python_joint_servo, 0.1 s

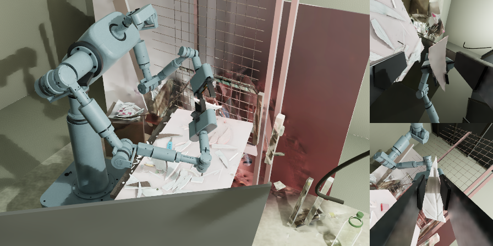R joints -13 93 72 -48 114 101 -151, 451 37 324, -38 87 32, 66 1 75, 25. L joints 29 94 -73 -120 -37 77 -86, 465 120 292, 49 -77 -40, 52 -10 85, 88. Camera 922 -1475 1290, -28 78 -56, 94 34 0
right.servo_j([-0.226, 1.618, 1.251, -0.833, 1.995, 1.763, -2.634])
right.gripper.move(0.025)
left.servo_j([0.506, 1.636, -1.268, -2.096, -0.650, 1.352, -1.501])
left.gripper.move(0.088)

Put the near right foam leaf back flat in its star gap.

right.gripper.move(0.021)
left.servo_j([0.494, 1.635, -1.271, -2.095, -0.630, 1.373, -1.483])
